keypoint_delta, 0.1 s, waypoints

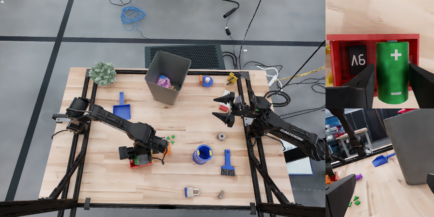R 254 859 381, -97 8 21, 22 25 94, 80. L -116 952 158, -19 94 -29, -94 -26 -21, 33. Camera 1031, 0 92 40, 100 0 0

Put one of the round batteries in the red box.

R500500500500501499500501499 L500509500530509507469492494
